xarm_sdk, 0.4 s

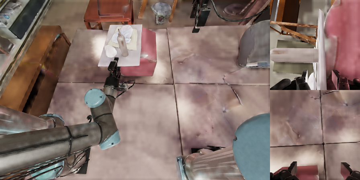R 549 -223 412, 0 -10 -100, -100 7 -1, 88. L 506 129 212, 99 -12 4, 2 -11 -99, 54. Camera 74 2 754, 43 4 -90, 3 -100 -2
right.set_servo_cartesian([549.0, -223.0, 412.4, -179.4, -5.5, -93.8])
right.set_gripper_position(849)
left.set_servo_cartesian([505.7, 128.7, 211.6, -88.0, -5.9, -97.3])
left.set_gripper_position(523)

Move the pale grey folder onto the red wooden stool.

right.set_servo_cartesian([548.8, -223.0, 412.4, -179.4, -5.5, -93.8])
right.set_gripper_position(850)
left.set_servo_cartesian([506.0, 128.5, 212.0, -87.9, -5.9, -97.3])
left.set_gripper_position(136)
